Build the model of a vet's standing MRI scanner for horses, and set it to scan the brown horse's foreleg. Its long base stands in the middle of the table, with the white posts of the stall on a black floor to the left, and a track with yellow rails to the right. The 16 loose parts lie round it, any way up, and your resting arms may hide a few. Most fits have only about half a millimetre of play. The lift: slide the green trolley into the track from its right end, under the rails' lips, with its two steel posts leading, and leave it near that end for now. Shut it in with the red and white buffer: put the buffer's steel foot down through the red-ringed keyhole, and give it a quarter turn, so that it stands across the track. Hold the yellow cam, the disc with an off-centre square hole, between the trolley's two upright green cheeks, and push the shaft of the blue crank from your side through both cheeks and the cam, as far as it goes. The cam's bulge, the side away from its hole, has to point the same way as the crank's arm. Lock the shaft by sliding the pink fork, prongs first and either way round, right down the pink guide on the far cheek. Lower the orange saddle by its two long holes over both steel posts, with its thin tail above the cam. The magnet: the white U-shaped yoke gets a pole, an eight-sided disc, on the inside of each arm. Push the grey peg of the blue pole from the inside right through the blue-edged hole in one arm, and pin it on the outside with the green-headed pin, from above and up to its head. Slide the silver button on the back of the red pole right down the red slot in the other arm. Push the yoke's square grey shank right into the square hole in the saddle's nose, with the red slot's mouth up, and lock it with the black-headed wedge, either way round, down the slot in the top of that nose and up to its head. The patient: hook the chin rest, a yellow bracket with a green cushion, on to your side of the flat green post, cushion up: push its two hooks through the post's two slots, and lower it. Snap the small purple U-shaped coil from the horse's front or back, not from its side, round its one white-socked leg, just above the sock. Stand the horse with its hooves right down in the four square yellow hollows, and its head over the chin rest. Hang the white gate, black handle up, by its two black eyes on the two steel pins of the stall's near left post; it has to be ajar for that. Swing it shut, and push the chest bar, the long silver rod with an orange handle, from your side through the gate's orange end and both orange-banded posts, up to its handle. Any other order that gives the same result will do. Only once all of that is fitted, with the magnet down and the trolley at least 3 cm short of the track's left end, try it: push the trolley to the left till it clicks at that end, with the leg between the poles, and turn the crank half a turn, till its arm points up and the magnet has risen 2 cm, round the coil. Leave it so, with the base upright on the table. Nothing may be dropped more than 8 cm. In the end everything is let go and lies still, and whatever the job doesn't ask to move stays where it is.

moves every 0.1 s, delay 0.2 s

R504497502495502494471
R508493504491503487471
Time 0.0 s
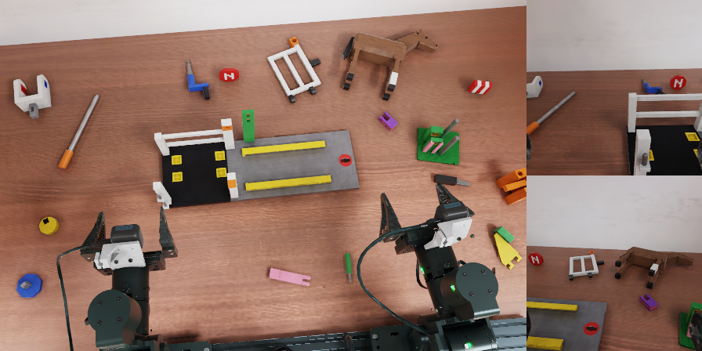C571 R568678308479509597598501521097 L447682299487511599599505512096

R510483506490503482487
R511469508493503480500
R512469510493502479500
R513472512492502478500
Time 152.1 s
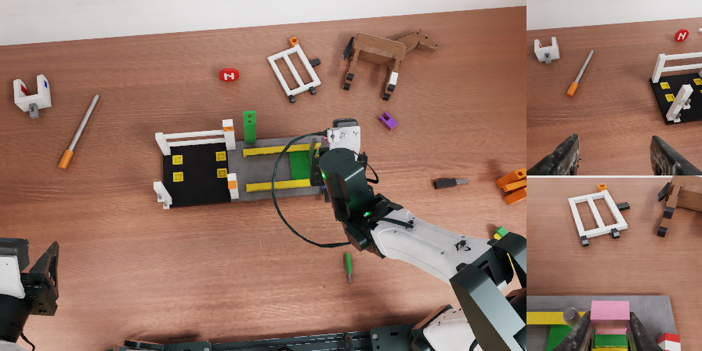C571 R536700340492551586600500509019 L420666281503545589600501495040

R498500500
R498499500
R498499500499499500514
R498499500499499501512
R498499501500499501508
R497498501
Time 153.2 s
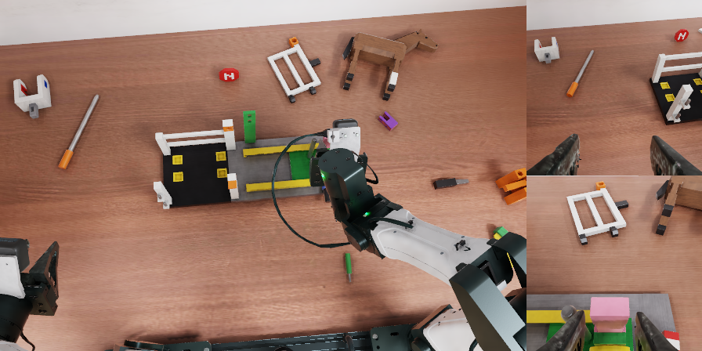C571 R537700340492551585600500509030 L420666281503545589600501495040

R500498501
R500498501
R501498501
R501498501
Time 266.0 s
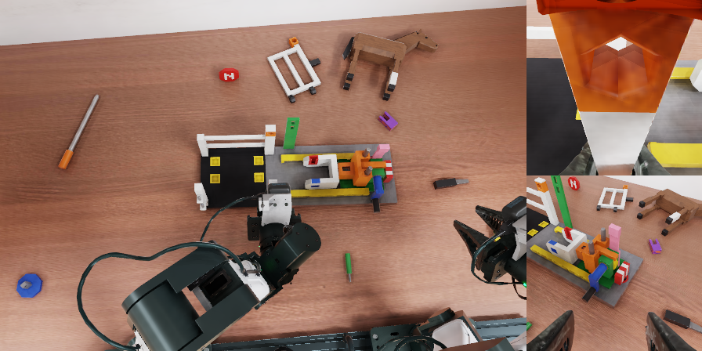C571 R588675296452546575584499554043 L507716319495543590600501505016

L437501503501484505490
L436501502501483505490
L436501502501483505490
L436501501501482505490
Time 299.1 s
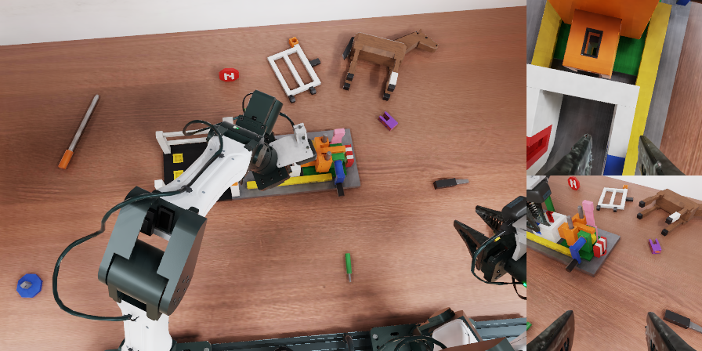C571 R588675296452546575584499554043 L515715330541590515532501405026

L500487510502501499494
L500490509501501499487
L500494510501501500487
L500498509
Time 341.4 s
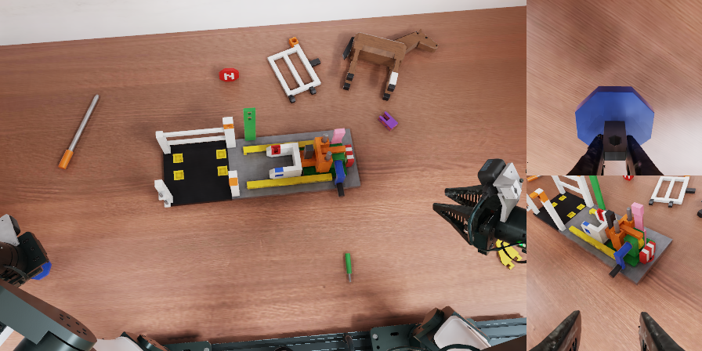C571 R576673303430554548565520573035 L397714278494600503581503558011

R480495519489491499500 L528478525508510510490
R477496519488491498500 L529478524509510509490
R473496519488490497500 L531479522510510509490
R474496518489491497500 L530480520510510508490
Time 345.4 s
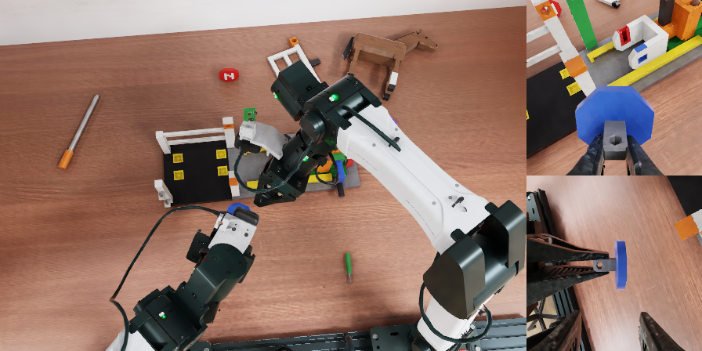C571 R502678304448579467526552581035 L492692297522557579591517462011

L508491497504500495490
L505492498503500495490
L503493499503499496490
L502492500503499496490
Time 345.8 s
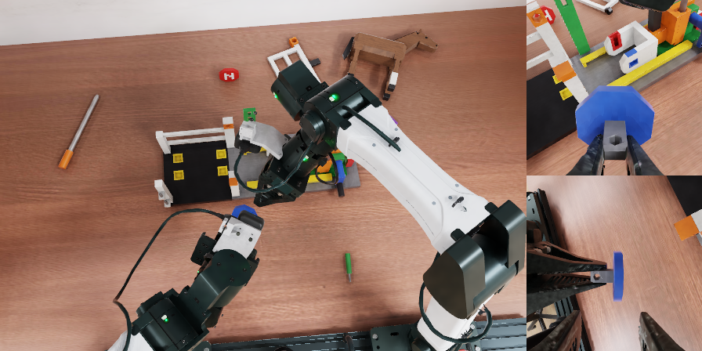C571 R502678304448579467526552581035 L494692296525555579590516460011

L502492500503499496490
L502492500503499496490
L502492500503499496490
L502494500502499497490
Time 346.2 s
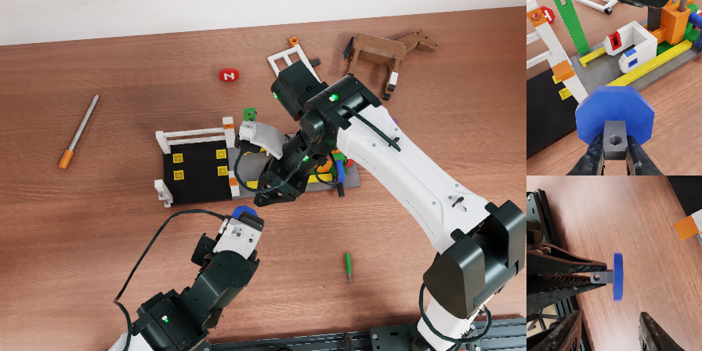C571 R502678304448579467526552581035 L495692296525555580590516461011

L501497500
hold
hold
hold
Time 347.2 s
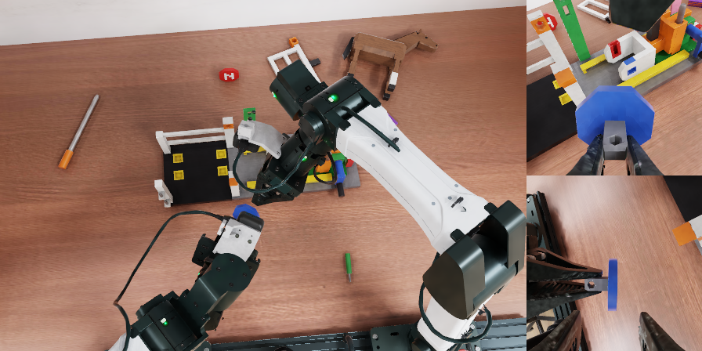C571 R500678305447579468525550583034 L495690296526552581591514462011

R499517490494501498500
R500516490495501497500
R500515491496501498500
R500515491496501498500
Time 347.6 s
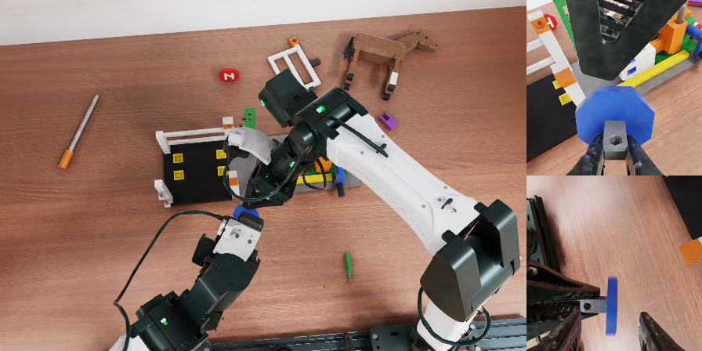C571 R497681304446578469524550583034 L495690296526552581591514462011

R501514491496501497500
R501514491496501498500
R502514491496500497500
R503514491496500497500
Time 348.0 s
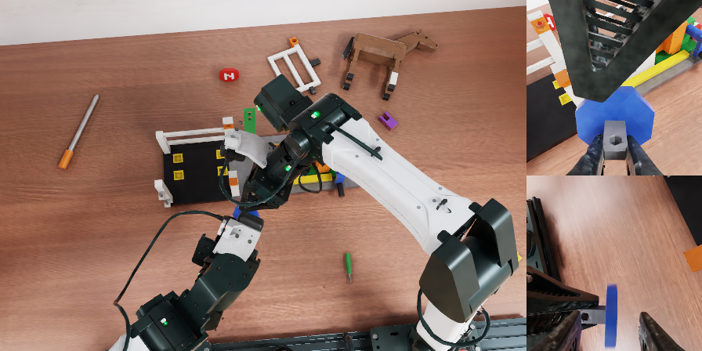C571 R495684303446578469524550583034 L495690296526552581591514462011

R502513492496500498500
R502513492496501498500
R504511493496501497500
R505510493496501497488
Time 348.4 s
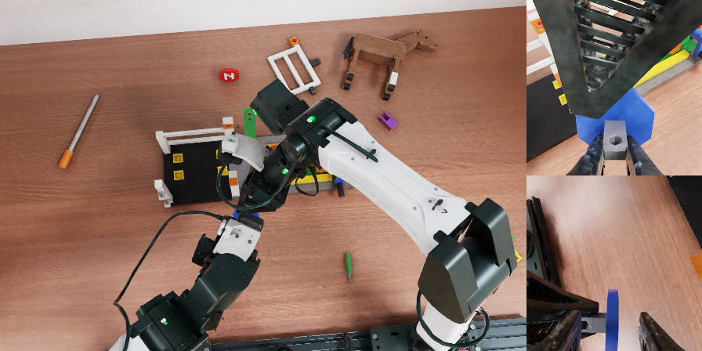C571 R494685302446578468524550583034 L495690296526552581591514462011

R505509494497500497488
R505509494497500497494
R505509494497500498500
R505508494497500498500
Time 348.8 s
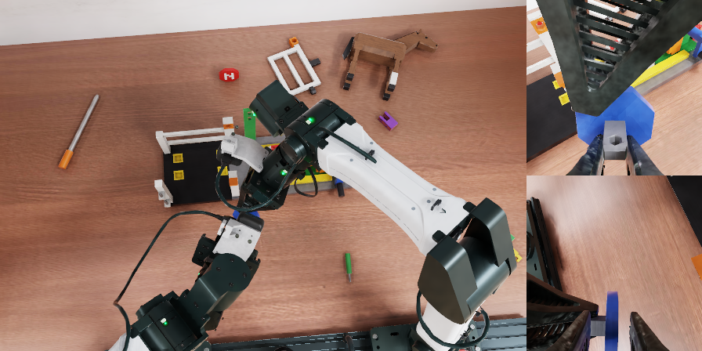C571 R494686302446578468525551582023 L495690296526552581591514462011

R503504497
R501501499499500500491
R501500499500500500491
hold
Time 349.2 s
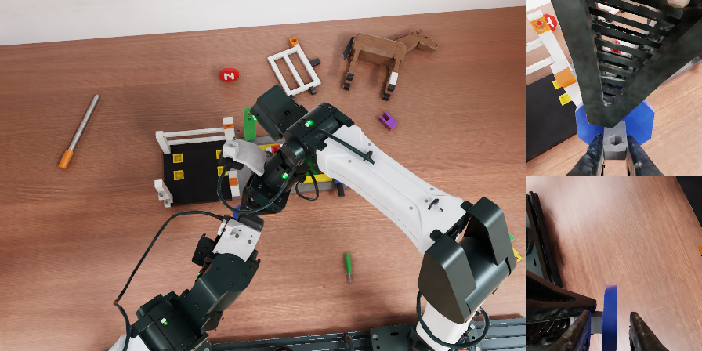C571 R495688301447578466526552581018 L495690296526552581591514462011

hold
hold
hold
R500499500500500500486
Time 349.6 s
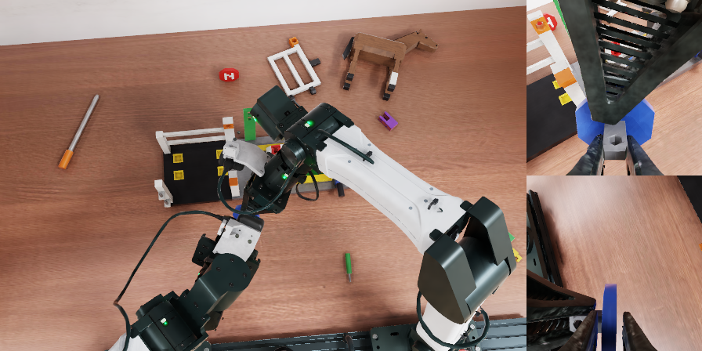C571 R495688300448578466526552581015 L495690296526552581591514462011

R500499500500500500486
R500499501500500500494
R500499501500500500494
R500499501500500500494
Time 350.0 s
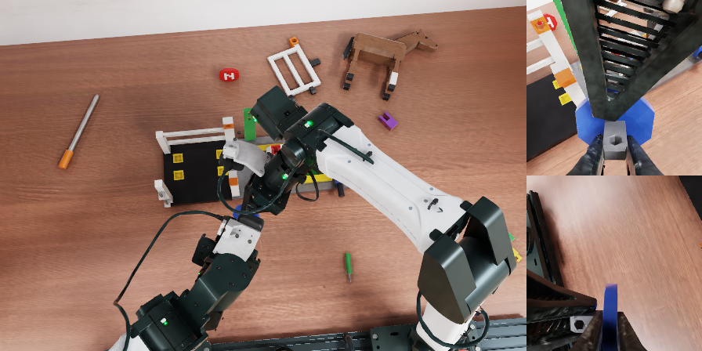C571 R495688300448578466526553581007 L495690296526552581591514462011

hold
hold
hold
hold
R499499501
R499499501
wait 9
L500500500500500500516
L500500500500500500516
L500500500500500500512
hold
hold
hold
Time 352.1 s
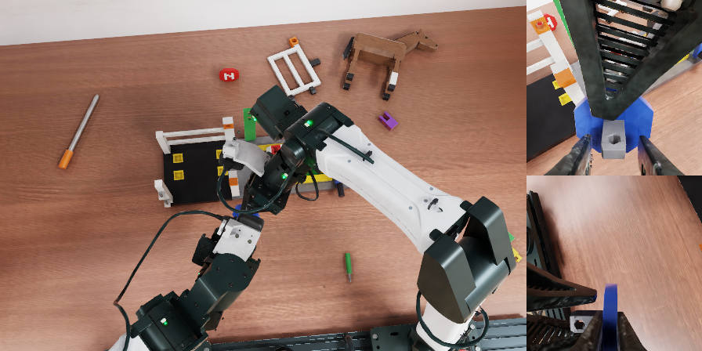C571 R495688300448578466526553581007 L495690296526552581591514462025

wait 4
R507498514505497499494 L497495493
R513497528510494497494 L494491485
R513497533512493497494 L494488485
R519500539515491496494 L492482486501497497500
R522502540517488495494 L491478484501496497500
R519503533515490496494 L493477489502496496500
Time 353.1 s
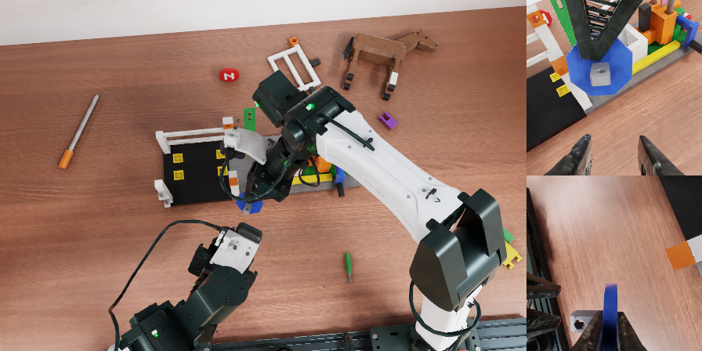C571 R497686308452582469522546586007 L494690289527555579589516458025

R519507533516488495494 L487486500500495502500
R520511533516486493494 L479498508497495510500
R520517538518485492494 L473508510492497515514
R520522539519485491494 L473512511490501517514
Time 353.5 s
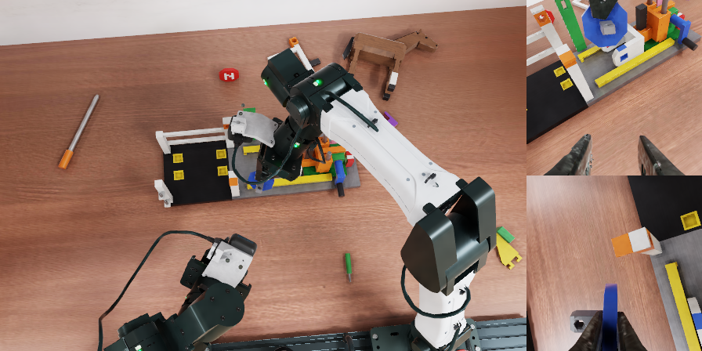C571 R501686317456586475514534593007 L491686286526555579590516459025

R518526537519484490494 L474514507487505516507
R516528537519484489494 L474515504484508516500
R515528537519484489494 L474514499482511512500
R516528537518485489494 L475513497481513509500
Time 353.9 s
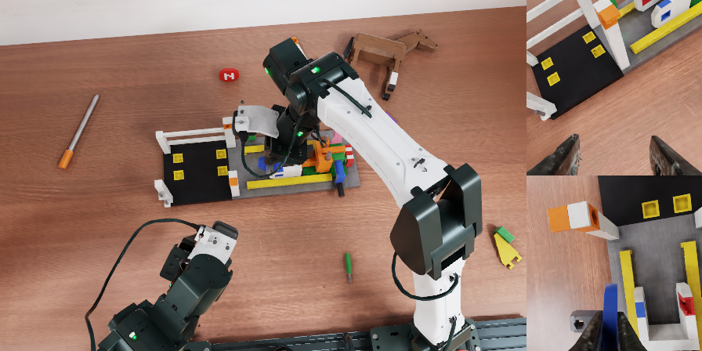C571 R505693327466593484501517599007 L479692289511569572589526462039

R513526527513490491494 L477510492481515503500
R511524517508495494494 L478508489480516498500
R509524508504498496494 L482501487484516490500
R509529501501500496494 L486495488489516483500
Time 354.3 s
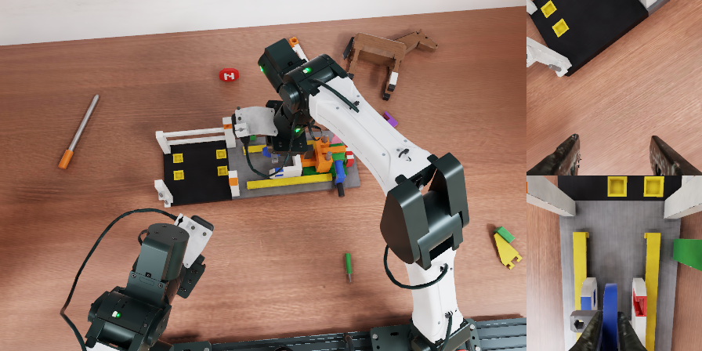C571 R506701337473596496486500599007 L464700285504587549586522453039

R510524499499501496494 L492485492498515478500
R510517498499501496494 L496478497506514476500
R509512499499501496494 L498471504514511477500
R508511499499501496494 L497467508520508479500
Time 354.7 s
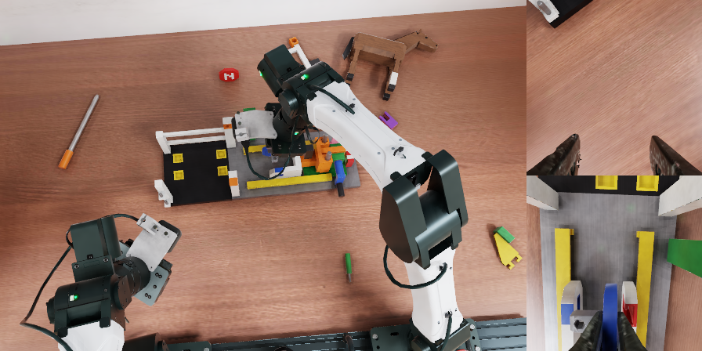C571 R506705337474597498485499599007 L456701280519591536587501451039

R508510499499501497494 L494464511524505482500
R508510499499501497494 L491463513526502485500
R507509499499501497494 L487462515528500489500
R505506501 L484461514528497492500
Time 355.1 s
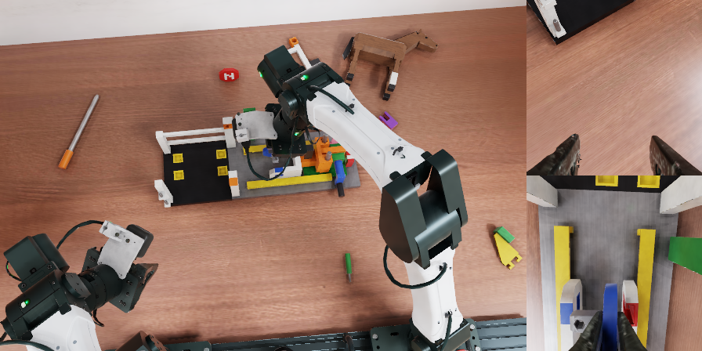C571 R507706337475597497485499599007 L452694279537580547587488452039

R503503501 L489470512522499496500
R502501500 L488472511520498498500
L487474508518497498500
L485474507517495498500
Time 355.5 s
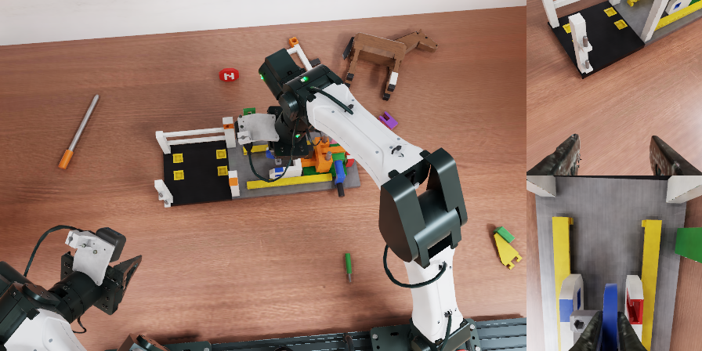C571 R509708337477597497486500599007 L447686282539566564589492455039

L489478507514497499500
L491480506513497500500
L491482505511497499500
L490483504510497499500
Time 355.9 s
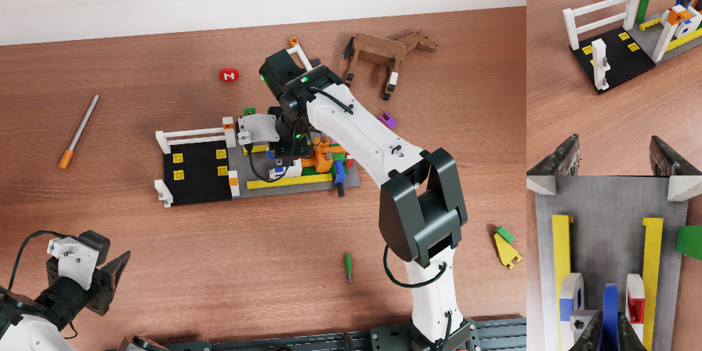C571 R509708337477597497486500599007 L444682283536557574591496458039

L490483504510497499500
L490484503510496500500
L491484503510496500500
L492484503509497500500
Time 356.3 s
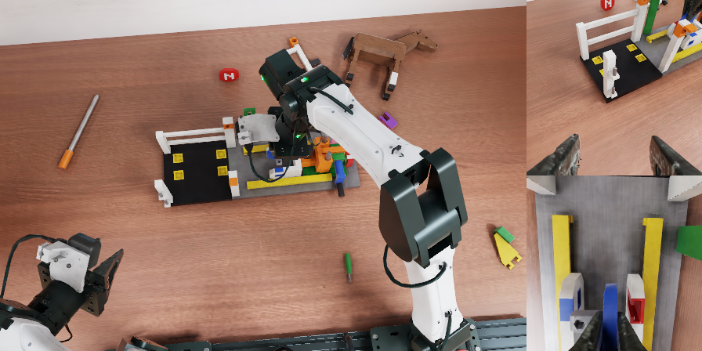C571 R509708337477597497486500599007 L441679283533551579592498462039

L494486504507498500500
L495488504505499500500
L496490503504499500500
L496491503504499499500
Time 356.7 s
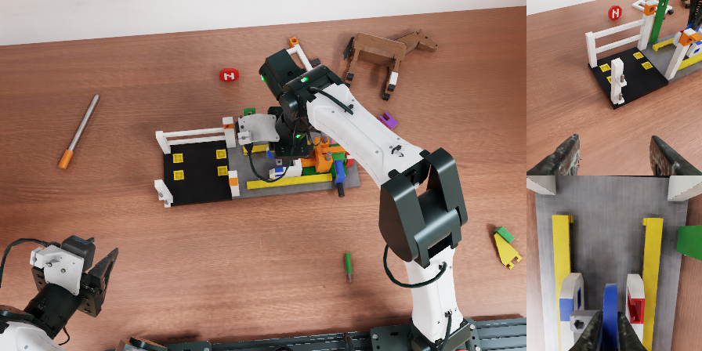C571 R509708337477597497486500599007 L440678283532549581593500464039

L496491503504499499500
L496491503504499499500
L497493502503499499500
L499496501
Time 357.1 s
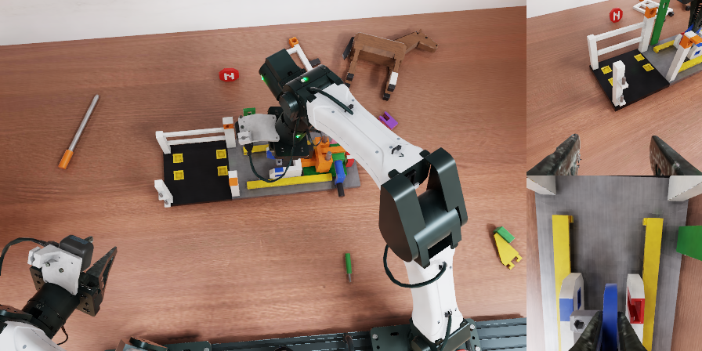C571 R509708337477597497486500599007 L439677283532548582593500464039

L499498500
hold
hold
hold
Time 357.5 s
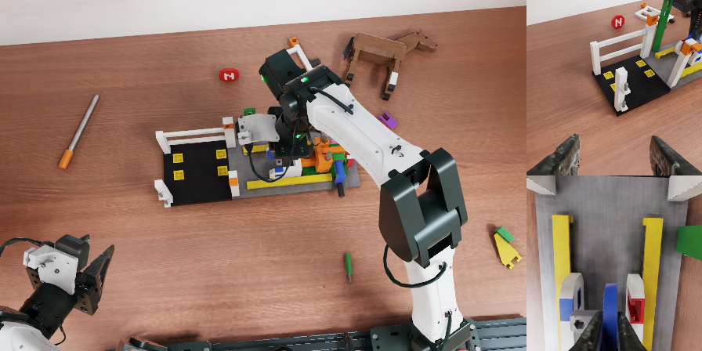C571 R509708337477597497486500599007 L439675284531545583594500465039

hold
R499504500
R499508500
R499510499
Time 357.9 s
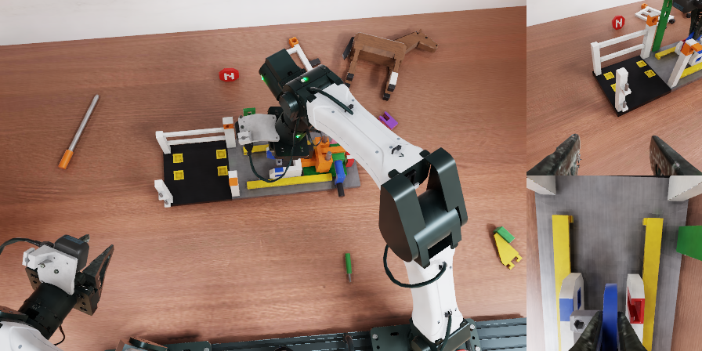C571 R509708337477597497486500599007 L439675284531545583593501464039

R499511499499501499494
R499512499
R499514499
R500513498
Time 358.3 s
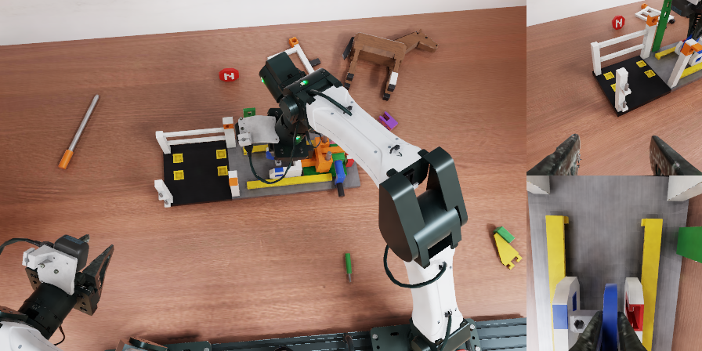C571 R508710338477597498486498599007 L439675284531545583593501465039

R500514498
R500516498
R500517498
R501517497497501498494
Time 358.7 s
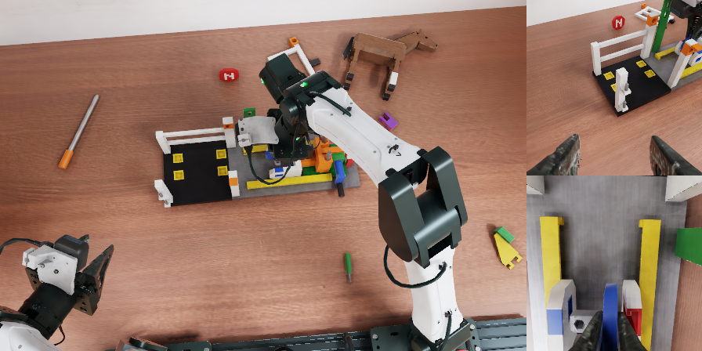C571 R508712338476597499486498599007 L439675284531545583593501465039

R501516497497501499494
R501514497
R501512498
R500510498
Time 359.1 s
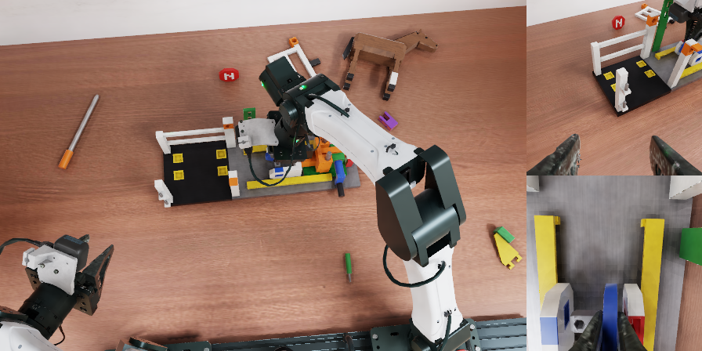C571 R508714338476597499486498599007 L439675284531545583594501465039

R500509498
R500509498
R500509498
R500507499
R499504499
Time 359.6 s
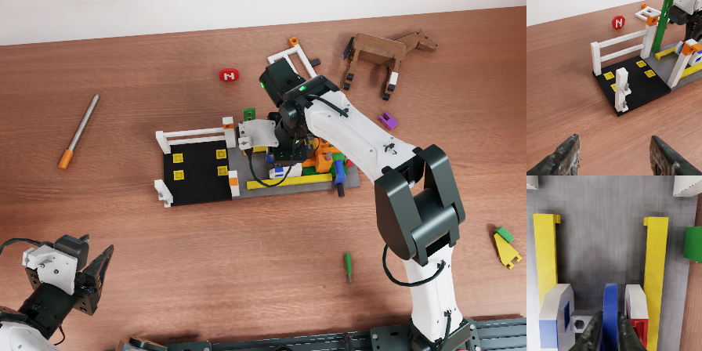C571 R509715338477597498486499599007 L439675284531545583594501465039

hold
hold
hold
R498499499
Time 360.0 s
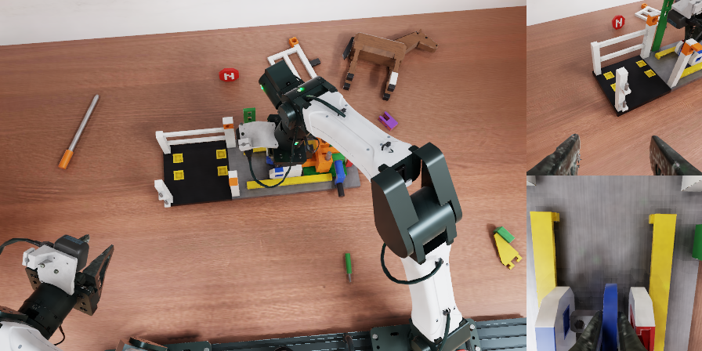C571 R509717337477597497487500599007 L439675284531545583593501465039

R498500497
R498500495
R500500492499499500494
R501499491
R502500489
R502500487
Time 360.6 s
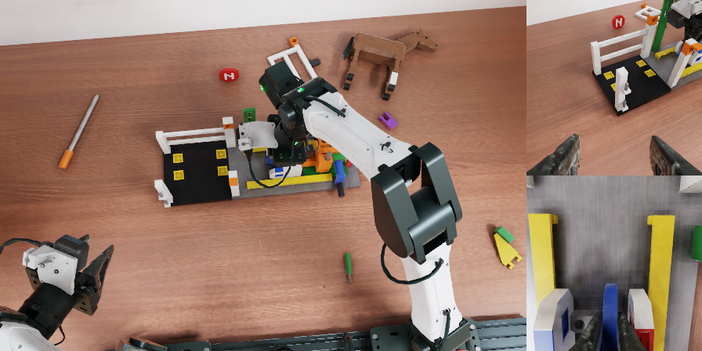C571 R508717337477597497488500599007 L439675284531545583593501465039

R502500485
R502500486497499499494
R502500487498499498494
R501500489
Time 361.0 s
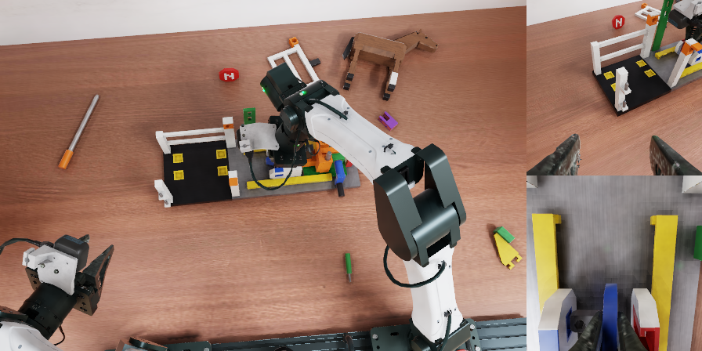C571 R509717337476597498488499599007 L439675284531545583593501465039

R501500489
R501500489498499498494
R501500489498499498494
R500499491
R500499491
R500500491
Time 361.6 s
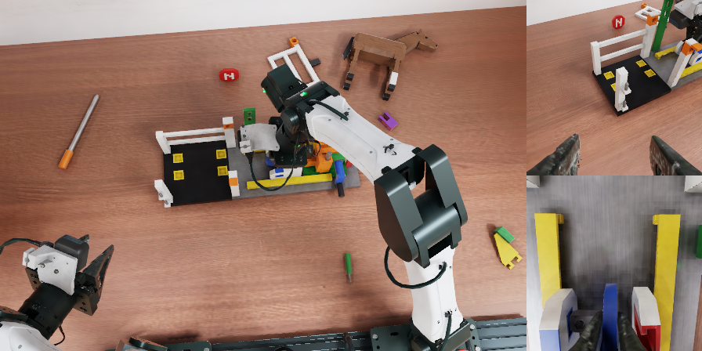C571 R509717336476597498488499599007 L439675284531545583593501465039

R500500492
R499501496
R499500503
R499500503
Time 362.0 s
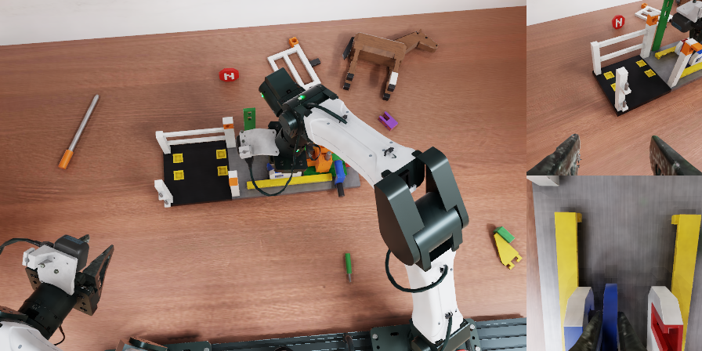C571 R509717333478597496487501599007 L439675284531545583593501465039

R499500503
R499500503
R499500503
R499500503
R499500503
R499500502
R500500502
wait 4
R500500501500500501514
hold
hold
R500500500500499500491
R500500500500499500491
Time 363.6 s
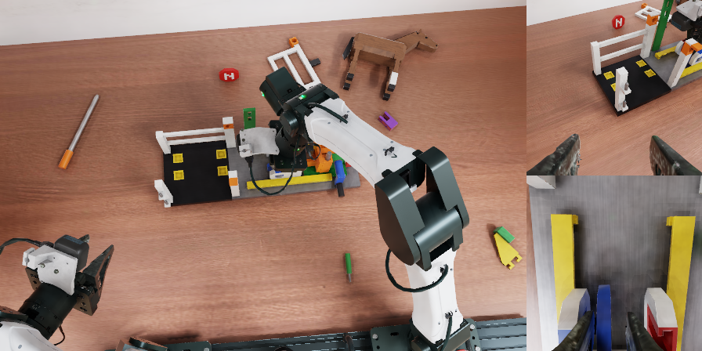C571 R509717334477597497487500599019 L439675284531545583593501465039

R501500500500500499495
R501500502
R501499502
R501499503
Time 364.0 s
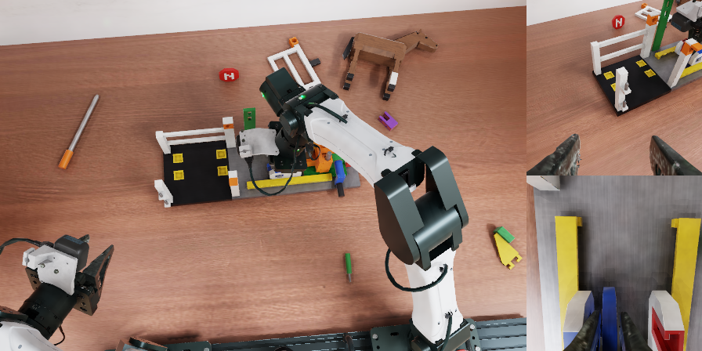C571 R509717333476597495487502599011 L439675284531545583593501465039

R501499503
R501499503
R501499503
R500499502
R500498502
R499498502
R499498501
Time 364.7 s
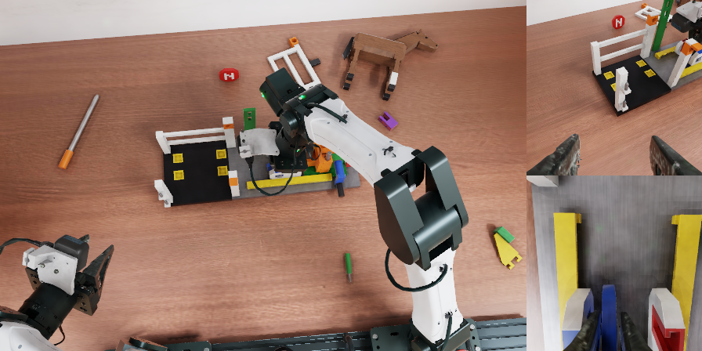C571 R509717333477597496487502599011 L439675284531545583593501465039

hold
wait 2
R503489501
R506479501
R507469504
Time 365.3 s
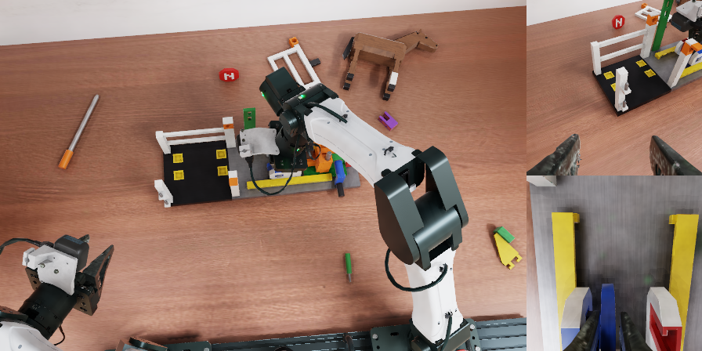C571 R509717333478597495487502599011 L439675284531545583593501465039

R507463505503500502500
R508469503504499504540
R509474501505499507540
R509479498504499507524
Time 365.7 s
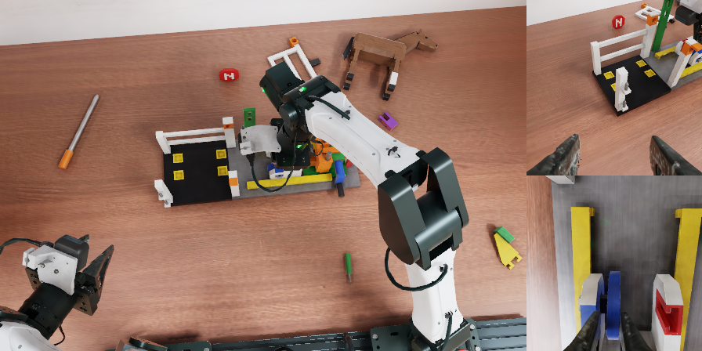C571 R511712332480598492487505599021 L439675284531545583593501465039

R509485493502498507506
R508489492501498508500
R508490491501498508500
R507489492501498507500
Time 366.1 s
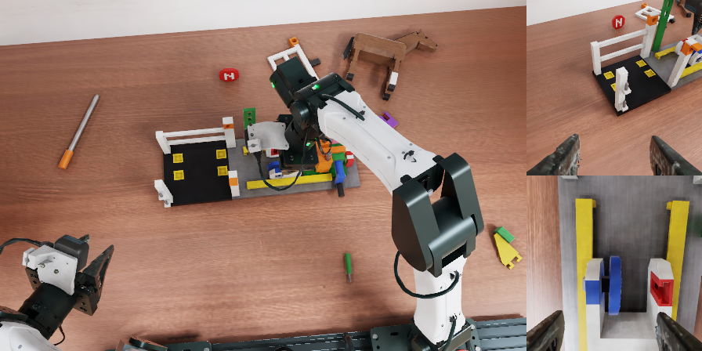C571 R513709332477597495486502599055 L439675284531545583593501465039

R504488494501498506500
R501489496501499505500
R501490497501500505500
R502490497501500504500
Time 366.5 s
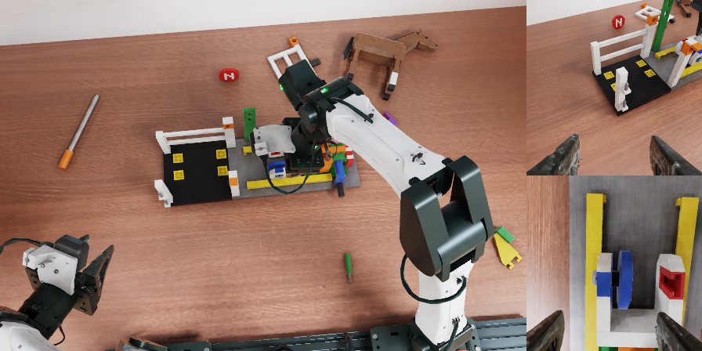C571 R515708331474596494485502599055 L439675284531545583593501465039

R502490497502500504500
R501491499502500503500
R500495499
hold
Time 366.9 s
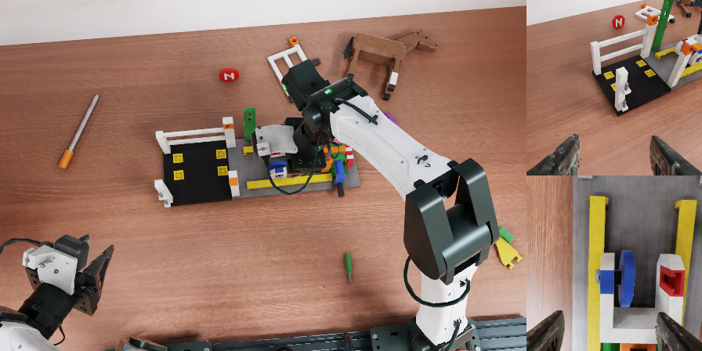C571 R515706330471596495485501599055 L439675284531545583593501465039

R501502499
hold
hold
hold
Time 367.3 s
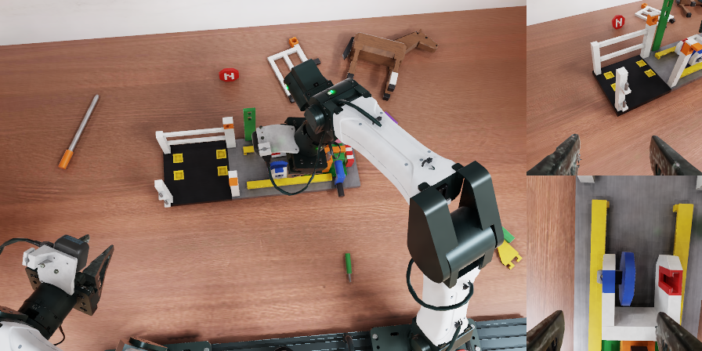C571 R515706330470595495485500599055 L439675284531545583593501465039

R497508499
R494515499
R494515497
R495516496
R494518496
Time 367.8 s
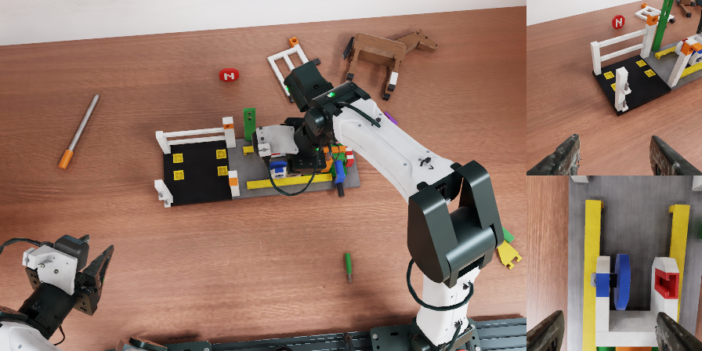C571 R515707331469595497485498599055 L439675284531545583593501465039

R494519495497500498500
R494520494496500498500
R494522493496500497500
R494524493495500497500
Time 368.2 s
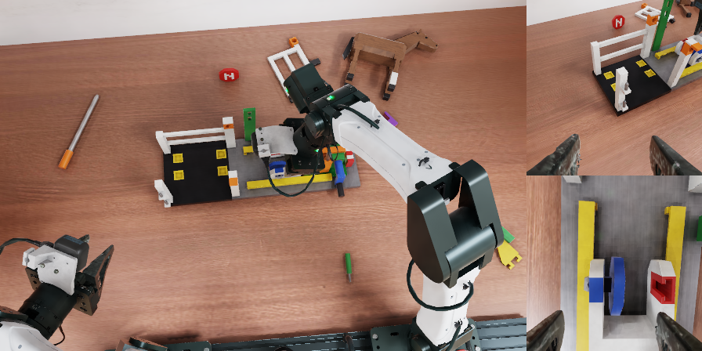C571 R514709332468595499485496599055 L439675284531545583593501465039

R494526492495500497500
R494527492495501497500
R495524492495501497500
R496521492495500497500
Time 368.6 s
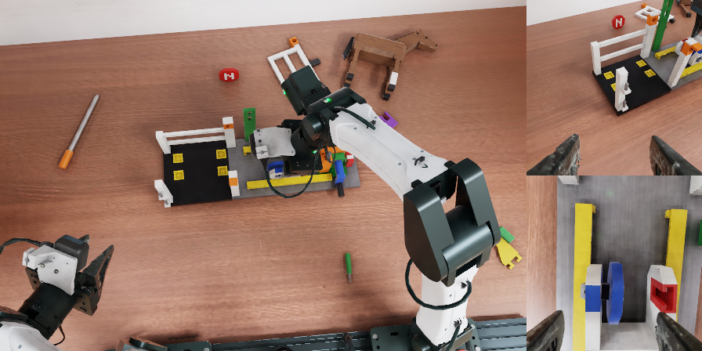C571 R513711332467595499484495599055 L439675284531545583593501465039

R497518493495500497500
R497517493496500497500
R497517493496500497500
R497517493496500497500
R498515494496500497480
